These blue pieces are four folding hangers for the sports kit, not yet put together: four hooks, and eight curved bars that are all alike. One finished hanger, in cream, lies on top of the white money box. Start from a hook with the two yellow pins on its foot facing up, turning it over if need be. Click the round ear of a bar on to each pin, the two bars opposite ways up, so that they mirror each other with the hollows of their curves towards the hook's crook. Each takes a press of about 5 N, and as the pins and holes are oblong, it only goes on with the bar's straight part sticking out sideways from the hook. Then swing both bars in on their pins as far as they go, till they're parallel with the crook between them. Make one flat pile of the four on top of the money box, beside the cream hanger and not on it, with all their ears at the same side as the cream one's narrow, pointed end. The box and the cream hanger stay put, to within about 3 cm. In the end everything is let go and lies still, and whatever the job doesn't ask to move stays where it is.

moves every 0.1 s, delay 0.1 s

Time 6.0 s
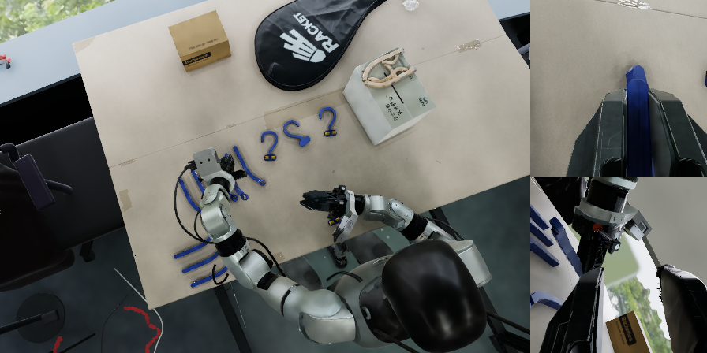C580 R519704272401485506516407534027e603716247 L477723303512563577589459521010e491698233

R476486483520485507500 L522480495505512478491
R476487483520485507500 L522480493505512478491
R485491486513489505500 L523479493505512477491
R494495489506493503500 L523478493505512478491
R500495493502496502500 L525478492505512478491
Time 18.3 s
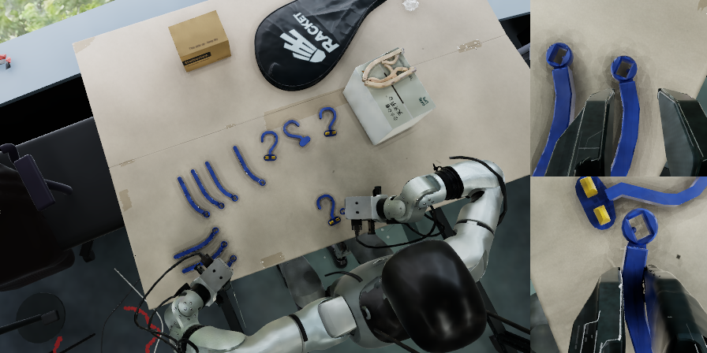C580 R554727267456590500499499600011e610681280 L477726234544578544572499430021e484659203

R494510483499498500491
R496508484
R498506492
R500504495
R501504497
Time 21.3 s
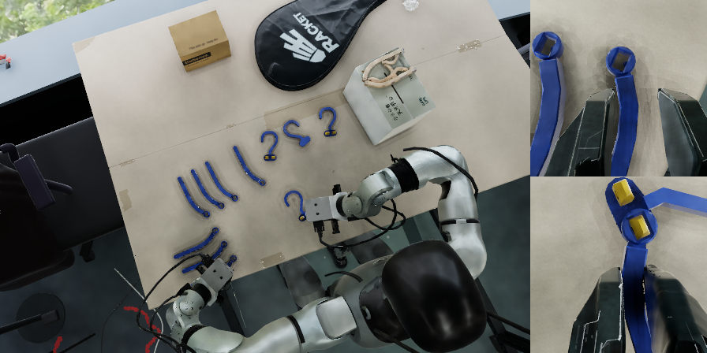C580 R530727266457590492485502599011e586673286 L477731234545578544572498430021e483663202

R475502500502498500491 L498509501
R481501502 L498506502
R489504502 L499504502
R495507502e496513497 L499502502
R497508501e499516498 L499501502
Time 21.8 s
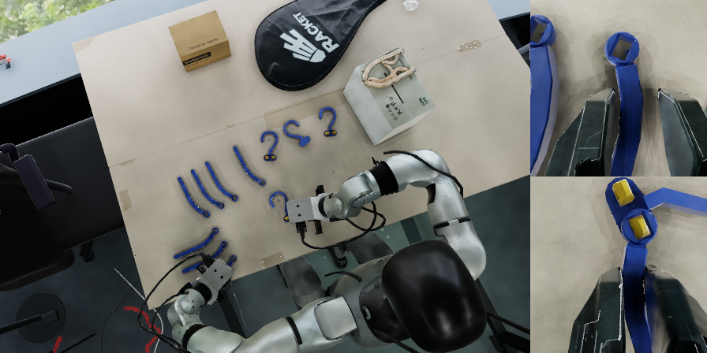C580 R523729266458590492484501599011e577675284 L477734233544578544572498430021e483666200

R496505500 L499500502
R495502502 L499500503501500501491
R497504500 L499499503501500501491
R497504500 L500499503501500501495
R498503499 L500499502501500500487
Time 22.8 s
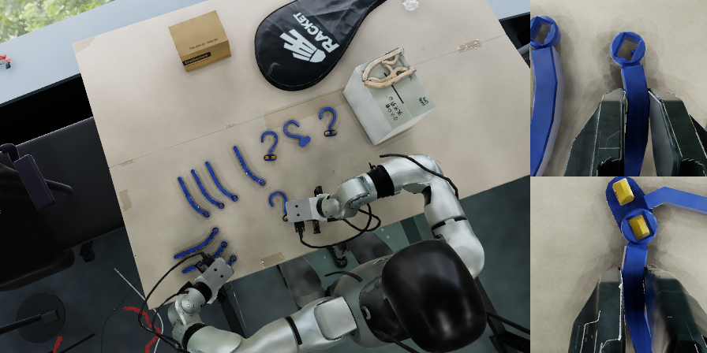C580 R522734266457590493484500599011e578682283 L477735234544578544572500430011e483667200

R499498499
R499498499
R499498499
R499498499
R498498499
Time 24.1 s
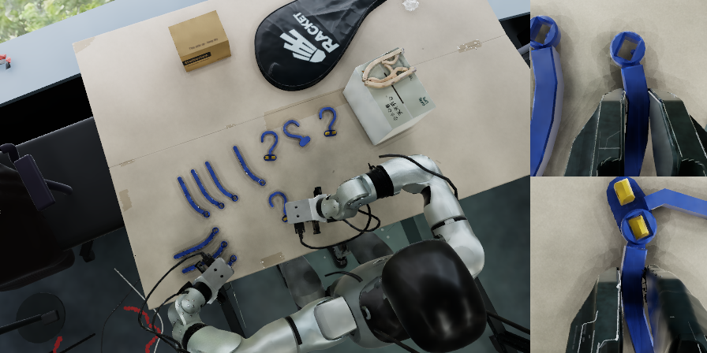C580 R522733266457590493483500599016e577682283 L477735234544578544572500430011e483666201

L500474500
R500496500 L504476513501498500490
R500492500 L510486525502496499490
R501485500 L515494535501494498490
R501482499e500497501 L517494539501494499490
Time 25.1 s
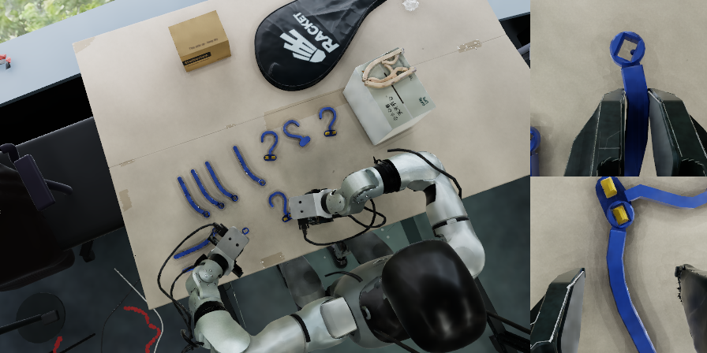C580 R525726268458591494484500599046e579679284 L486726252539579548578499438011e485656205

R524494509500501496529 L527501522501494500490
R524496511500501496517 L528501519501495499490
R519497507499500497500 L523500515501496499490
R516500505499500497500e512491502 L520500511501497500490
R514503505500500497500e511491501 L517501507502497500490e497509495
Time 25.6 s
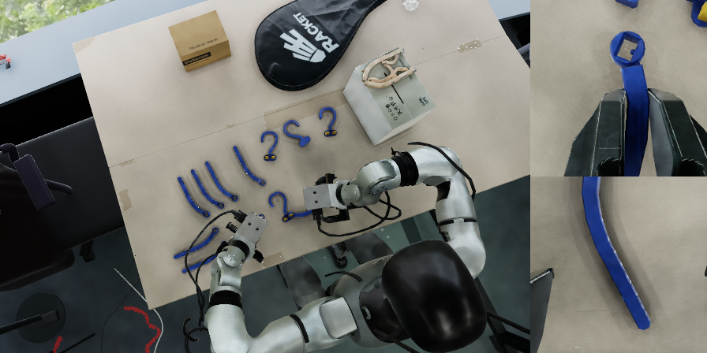C580 R533723273462593495486500599077e586675286 L496727259534580550583499444011e485657205

R512505505 L516501506
R510505503500500498500 L513504500
R509504505 L511506497498499499490
R509504504500501497500 L511502501
R509504504 L512501503500499499490
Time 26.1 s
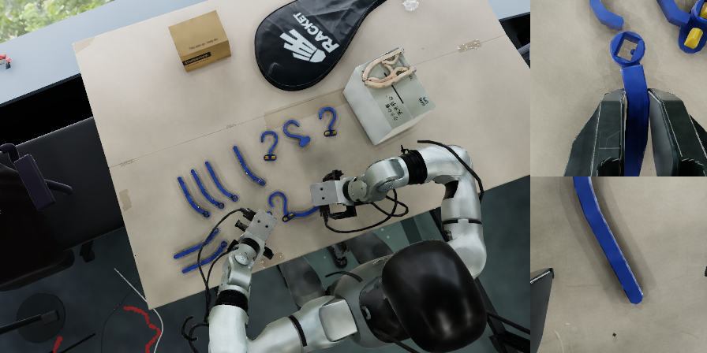C580 R538724275464593496487499599077e590673286 L500728260532579551585500447011e484659204

R509504504 L512499505
R507503503 L509498504
R505503501e503496500 L506497503
R502502500e501495500 L504496504
R502502500 L503497504
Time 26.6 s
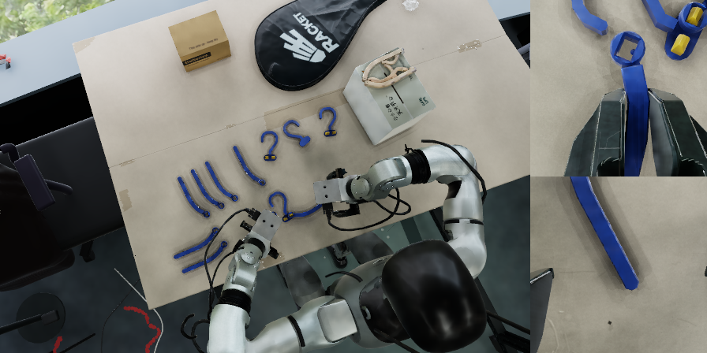C580 R540724276466594496487499599077e592673286 L503729260532580551585499448011e483661203

R501502499 L503497503
L503497504
L503497503
L502498502
hold
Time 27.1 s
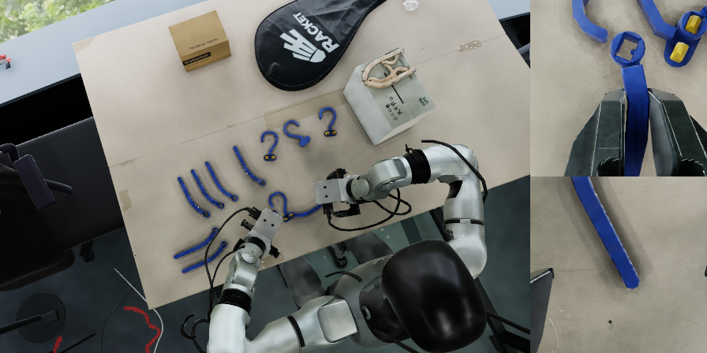C580 R540725276466594496487499599077e592672286 L503728261532579552585499448011e483662203

hold
hold
L505501498
L510503496500502500490
L515505494
L516507492500503500490
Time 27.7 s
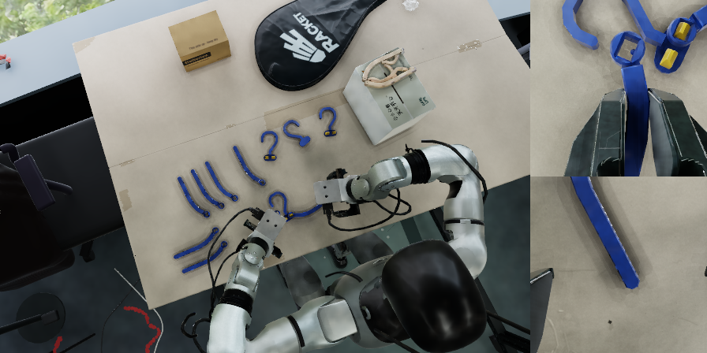C580 R540725276466594496487499599077e592672286 L506728261533578553585500447011e483662203

L514507491499503501490
L511506492499503501490
L507505494
L504504496
L502505496
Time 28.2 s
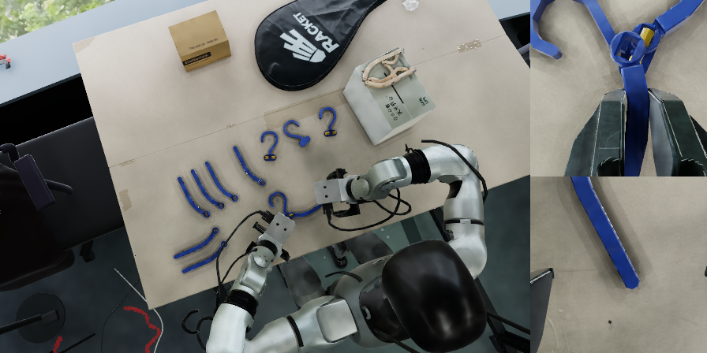C580 R540725276466594496487499599077e592672286 L510730259534578552583501444011e483664203

L501505496
L501506497
L500507497
L500508497
L498509497
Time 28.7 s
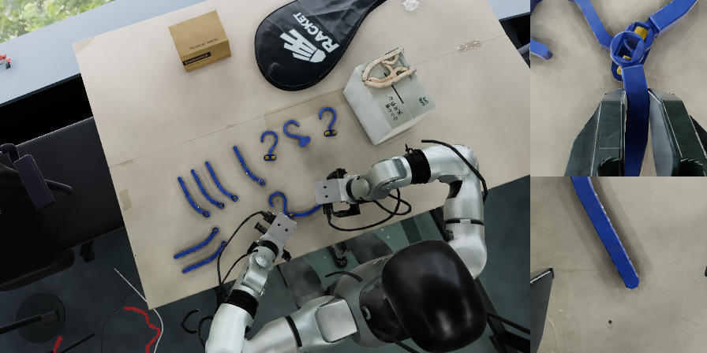C580 R540725276466594496487499599077e592672286 L511731259535578552583500444011e482666203

L499510497
L498511497
L498512496
L497514494497500501490
L497515492496500501490
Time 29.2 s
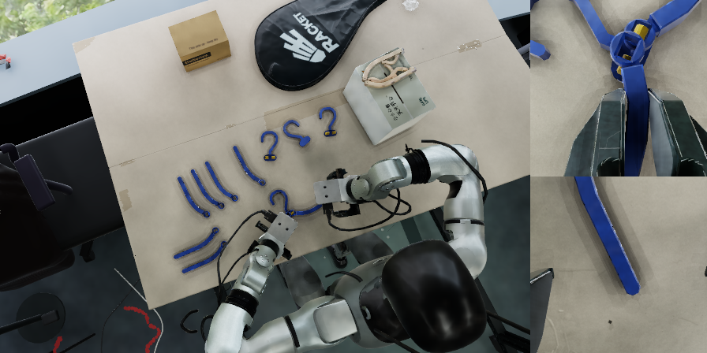C580 R540725276466594496487499599077e592672286 L512732261536576555582501443011e482670202

L496516491495499502490
L495515489494499502490
L495514488493499502490
L494510487492499502490
L494506487492499503490
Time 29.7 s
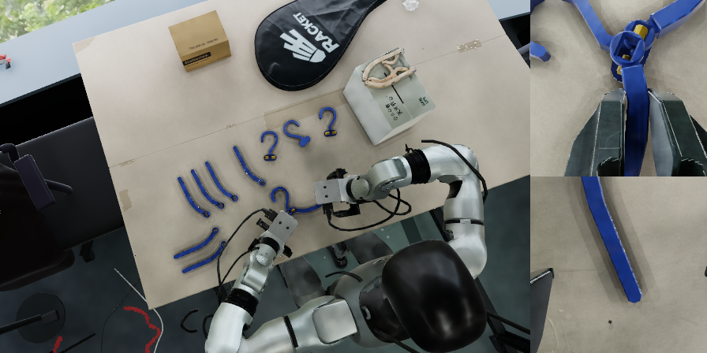C580 R540725276466594496487499599077e592672286 L513732262538573557582502443011e482671202

L495497486492498502490
L497487489494499501490
L503467496
L505455500
L505468500
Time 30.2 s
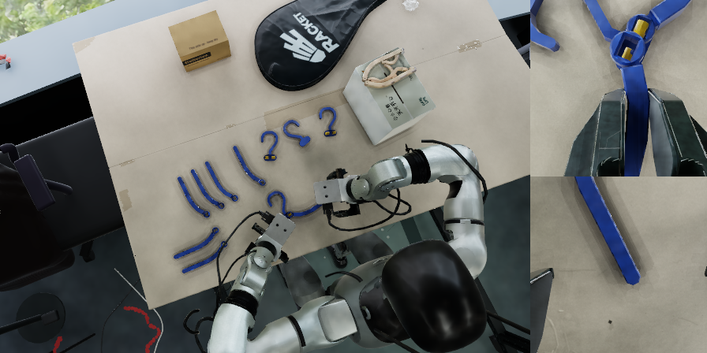C580 R540725276466594496487499599077e592672286 L509727258532580550582503443011e484660204

L508486501501498495490
L505500498499498496490
L501502498
L499502498
L499502498
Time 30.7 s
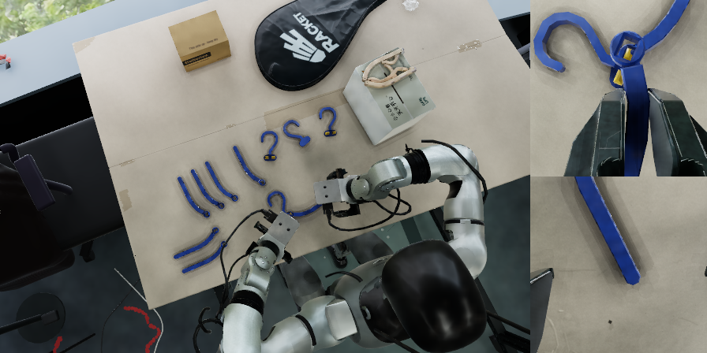C580 R540725276466594496487499599077e592672286 L511720259535579551582501443011e489649206

L499502498
L499502498
hold
hold
hold
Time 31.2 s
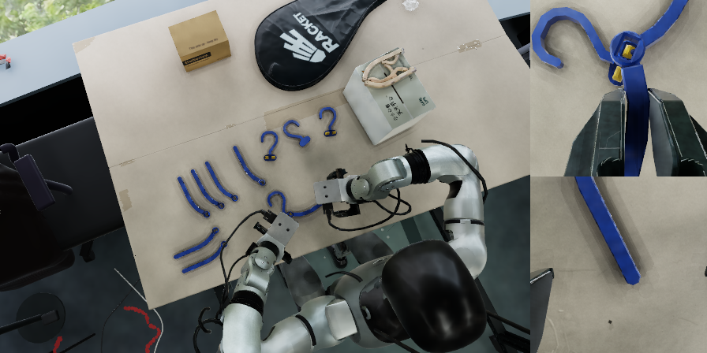C580 R540725276466594496487499599077e592672286 L511721258534579551582500443011e488650206

hold
L498508501
L495517501501499500490
L494521503
L494520503502501503490
L496517503501502503490
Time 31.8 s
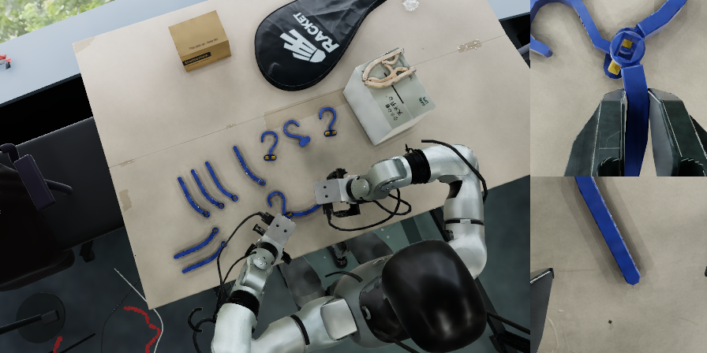C580 R540725276466594496487499599077e592672286 L511727258536578551584497446011e485657204

L496514502501502503490
L496510502501501503490
L497507502501501503490
L498505502501501503490
L498505502
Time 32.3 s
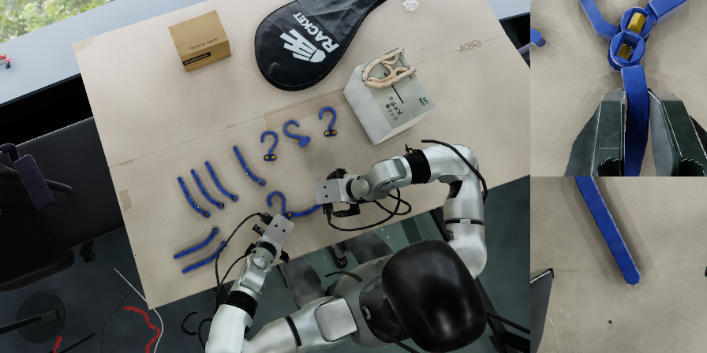C580 R540725276466594496487499599077e592672286 L510732258535579551584498446011e482667202

L498505502
L498506502
L498508500
L498509499
L498508499
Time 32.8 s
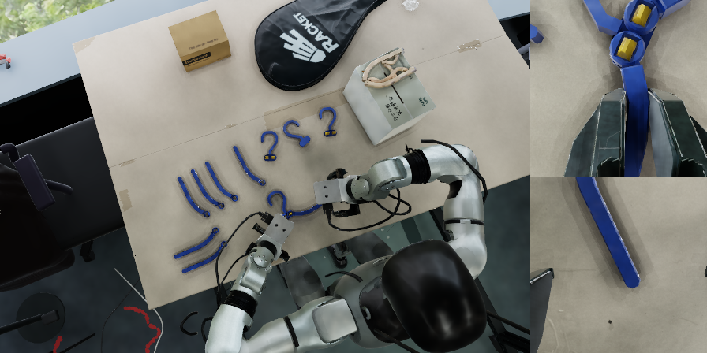C580 R540725276466594496487499599077e592672286 L510734259535578552584499445011e482670201

L498509497
L498508495
L497507495
L497507494497500501490
L497507494497500501490
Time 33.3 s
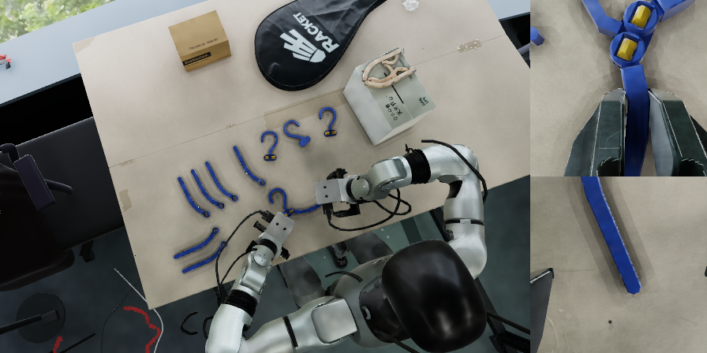C580 R540725276466594496487499599077e592672286 L511735261535576554583501444011e482672201

L497507494497500501490
L497507494497500502490
L497507494496500502490
L497507493496500502490
L497508493496499501490
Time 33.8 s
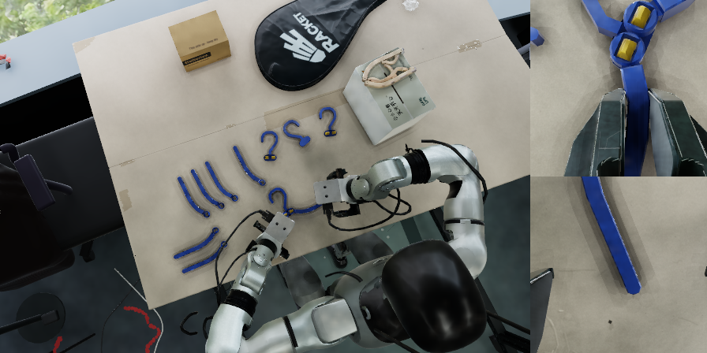C580 R540725276466594496487499599077e592672286 L511735261536576554583501444011e482672201

L497507493496499501490
L497507493496500501490
L497507492496500502490
L497507492496499502490
L497502493496499502490
L497497493496499502490
L497486493496500502490
L500475495
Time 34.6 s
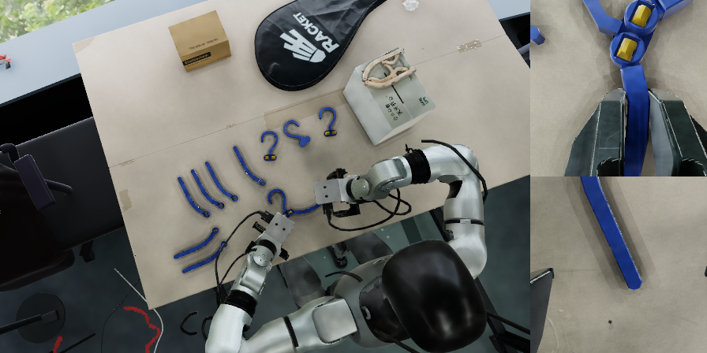C580 R540725276466594496487499599077e592672286 L509734259534578552583501445011e482669202

L506463500
L510455505503501497490
L511468505503500495490
L508485503502499495490
L506497501501499496490
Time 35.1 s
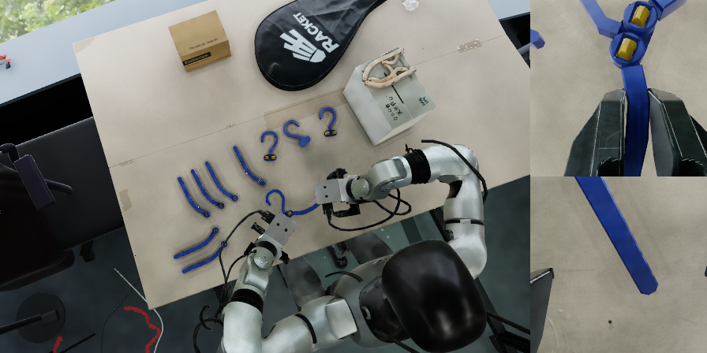C580 R540725276466594496487499599077e592672286 L509721258532580550583502444011e489649207

L502498501
L502499501
L501499501
L501499501
L501499501
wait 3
R509492504 L501499502500507500490
R518483508 L502499504500515500490
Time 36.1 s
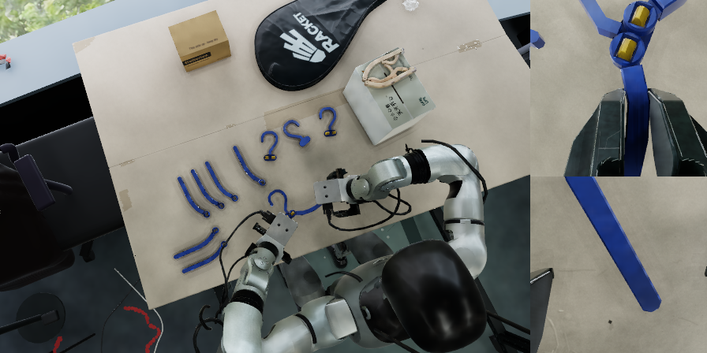C580 R541724276466594496487500599077e593672286 L511721258535579551583499444011e488650206

R526477510 L500500507500519501490
R529477510 L498499510501518502490e483536491
R524482508 L497498511501514503490e484541488
R527488511 L497500512500515504490
R531493512e533488484 L494506508496516506490
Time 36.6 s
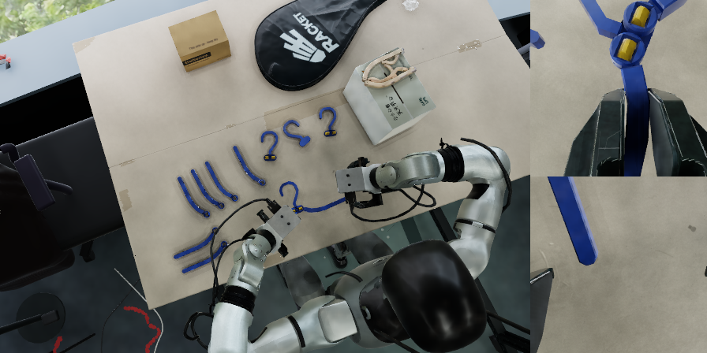C580 R552716281467594495488501599077e604665283 L514719263549575544566500425011e483662205

R516487507e517485490 L494508511496518505490e492552519
R496481494 L494505516498518505490e496539526
R477490479 L494508518498517504490
R474501475497501498500 L494507520498517504490
R480505480497502498500 L495506513498512503490
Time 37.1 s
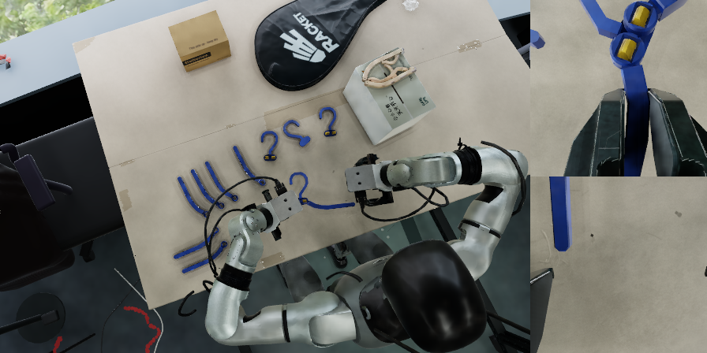C580 R553710280466594497486498599077e607660282 L515720270558577527542500409011e480681213

R488515486498503498500e483493503 L495505505498505503490
R490523490499503499500 L495502500
R489527488 L498499502
R491523490 L498498503
R494519493e489509504 L499497503
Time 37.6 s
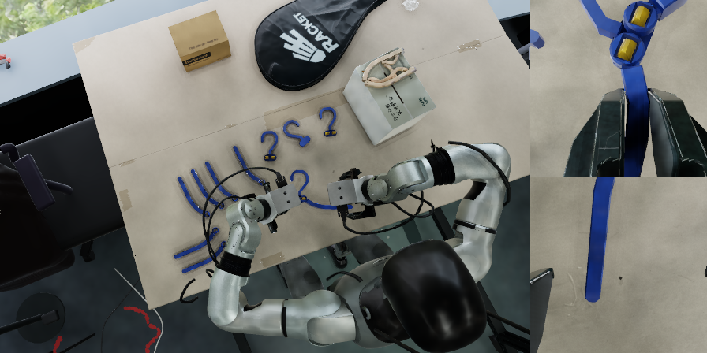C580 R546717274466594496486499599077e598658284 L514722272558578520535498406011e481683218

R496516495e493513504 L499497502
R497513496 L499498502
R496509498 L499498501
R496509497
R497510497
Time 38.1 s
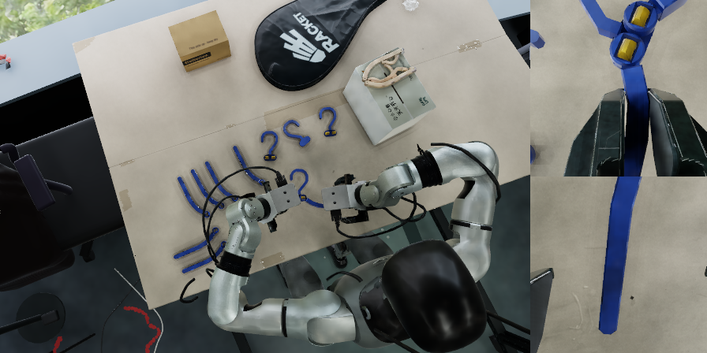C580 R544722272467594496487499599077e594661285 L514721273558579521535499406011e481683218

R497510498
R498509498
R498506499
R500504499
R500503500
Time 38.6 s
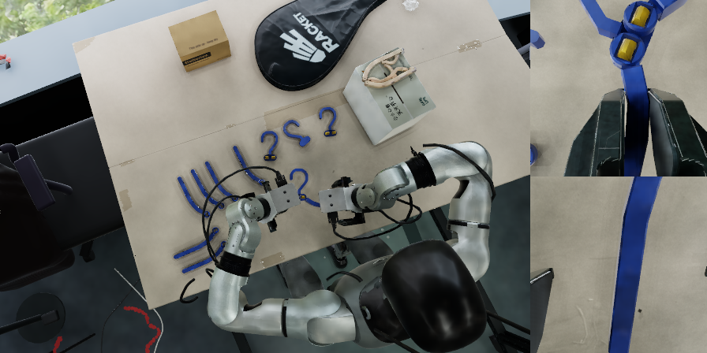C580 R543725271467594496488500599077e592663286 L514721273558579522536499407011e481683218

R500502500
R500502499
R501502499
R501502499
hold
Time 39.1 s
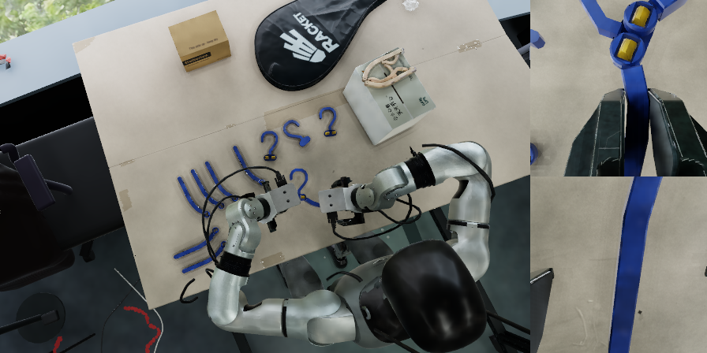C580 R543725271467594496488500599077e592663286 L514721273558579522536499407011e481683218

hold
hold
R498503510
R497506520
R498505523
R500502519
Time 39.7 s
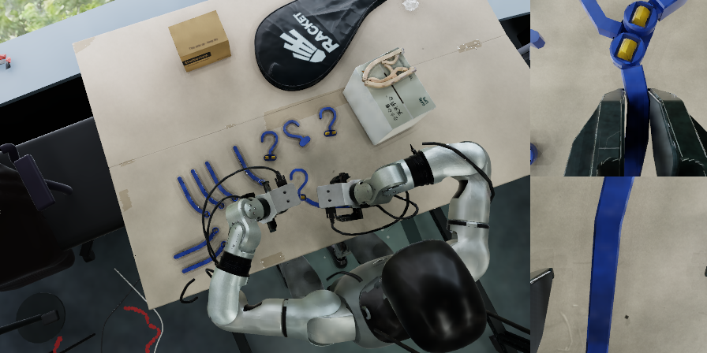C580 R542727274467594495488501599077e593664286 L514721273558579521536499407011e481683218

R503500521500501502500 L500500501500503500490
R506499525500502504500 L500500501500506500490
R505499532500503506500 L499501502500509500490
R502498533500503508500 L499502502500511500490
R499498537501504508500 L499502502500512500490
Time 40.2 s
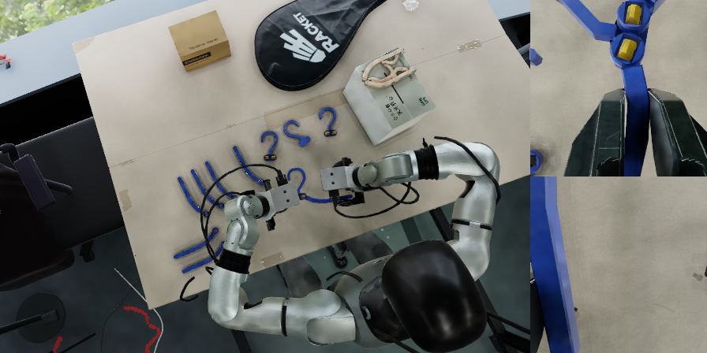C580 R544727284462593494490502599077e597665285 L514721273560578518528500404011e481684220

R496498538501504509500 L499502502500512501490
R492498537501504509500e503510500 L499502501499512501490
R489497538501505509500 L499502502499513500490
R483495538502505509500 L499502502499513500490
R477493536502504510500 L499502502499513500490e502494514
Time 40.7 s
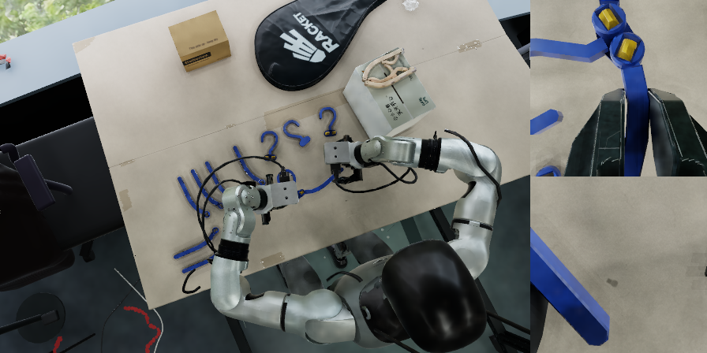C580 R542729299452588496497503600077e599669285 L514721274562578507510500401011e482685225

R475494532502504510500 L499501501500513500490e502492514
R475493530502505510500 L501502499498512499490
R474493526502505510500 L502502500498512499490
R473493523502505510500 L502501501499513499490
R471493519501505510500 L500500502500513500490
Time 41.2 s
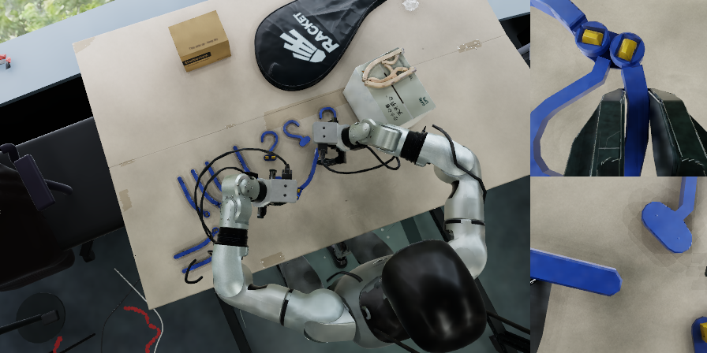C580 R531729310441581500502502600077e591673286 L513721275561579495492500400011e483684231

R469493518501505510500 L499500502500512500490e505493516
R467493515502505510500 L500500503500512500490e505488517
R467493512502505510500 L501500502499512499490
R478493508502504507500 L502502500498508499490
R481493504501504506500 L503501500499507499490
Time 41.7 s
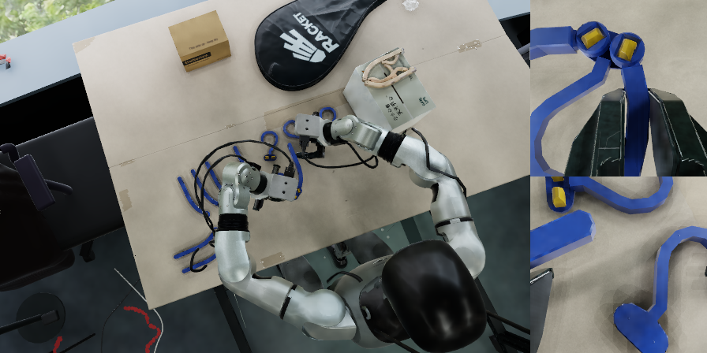C580 R518728314432573504508502600077e581678285 L513721276559580484474500403011e486681237

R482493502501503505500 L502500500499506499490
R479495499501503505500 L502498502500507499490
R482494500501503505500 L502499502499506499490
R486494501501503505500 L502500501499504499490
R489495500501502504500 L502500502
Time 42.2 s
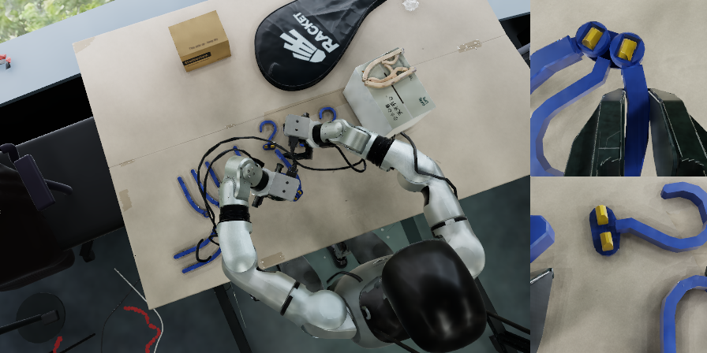C580 R510728314428569508512501599077e576680283 L513721276557579478464499407011e488678241

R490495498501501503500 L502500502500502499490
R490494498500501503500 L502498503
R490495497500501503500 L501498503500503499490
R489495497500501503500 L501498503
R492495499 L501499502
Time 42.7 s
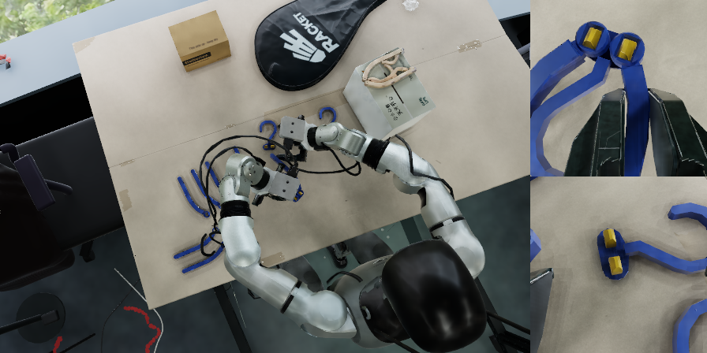C580 R507728313426567510514501599077e574681282 L513722276556579475461499408011e489677243

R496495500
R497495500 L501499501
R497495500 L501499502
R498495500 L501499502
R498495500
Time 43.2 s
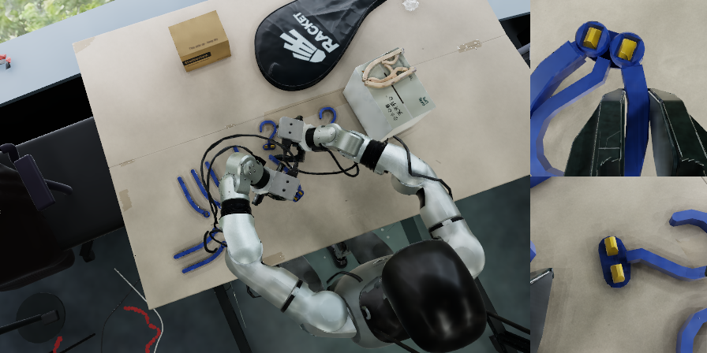C580 R506728313426566511515501599077e573681282 L513722276557578474460499408011e489676244

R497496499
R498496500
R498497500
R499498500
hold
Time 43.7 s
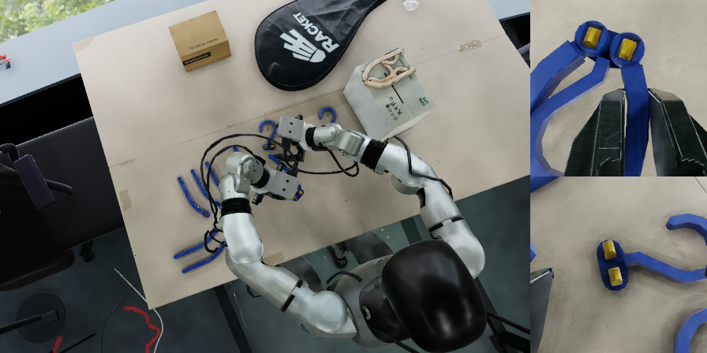C580 R506727313425566511515501599077e573681282 L513722276557578475460499408011e490676244

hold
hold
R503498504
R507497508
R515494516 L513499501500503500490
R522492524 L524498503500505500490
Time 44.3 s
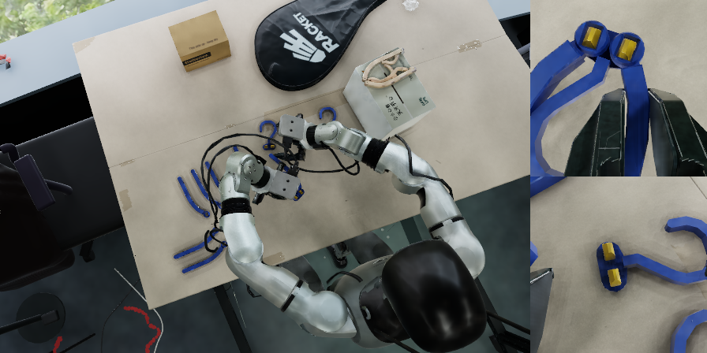C580 R506726314424565509513502599077e574680282 L514721277557578475460500408011e490676245

R520489524501504498500 L534501503499507501490
R515487521501507498500 L537505502499508502490e514493516
R511489516501507497500 L531506501499507502490e514494514
R511489517500509498500 L530510500498506501490
R512487521499512497500 L532514502498506501490
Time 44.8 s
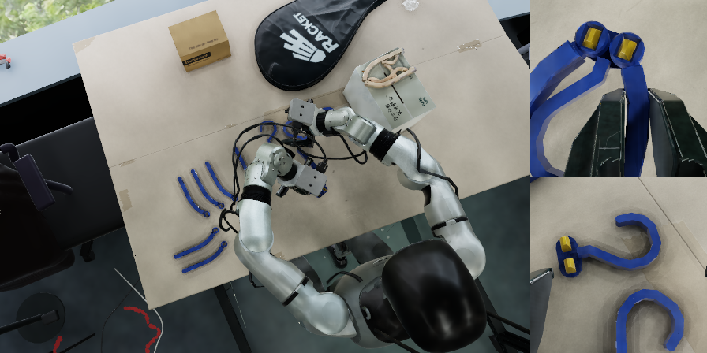C580 R511720321425565513518501598077e576677283 L529721279554579470450501414011e495674250

R513487522499512497500 L530512503499505501490
R511494517499509498500 L528515505499505502490
R507501508499505498500 L526517506500504503490
R505503504500503499500 L519521504500504502490
R505503503 L501522503
